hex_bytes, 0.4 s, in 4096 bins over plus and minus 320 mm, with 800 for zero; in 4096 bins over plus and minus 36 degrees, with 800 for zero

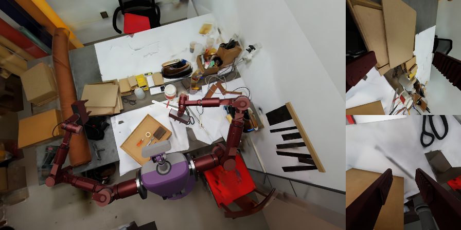R 41 1257 240, -7 99 -9, 90 2 -43, 37. L -676 1150 338, -3 76 65, 1 -65 76, 92. Camera 1417, 0 97 23, 100 0 0

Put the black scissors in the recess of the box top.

A9B943A02814B4742396F800800800800800800002
